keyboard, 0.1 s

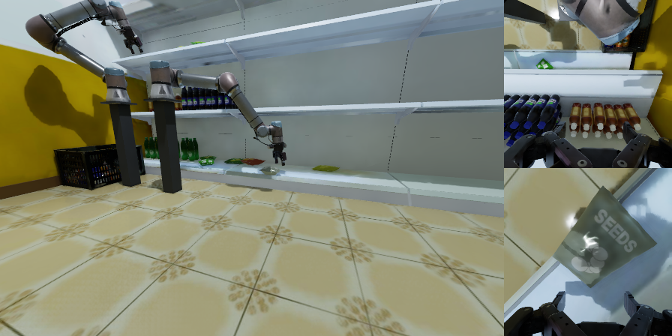R 213 297 1379, 13 99 6, -41 0 91, 87. L -937 -572 1696, 15 88 44, -94 -1 35, 87. Camera -608, 0 23 97, 100 0 0

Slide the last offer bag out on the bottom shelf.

R> d1 f1
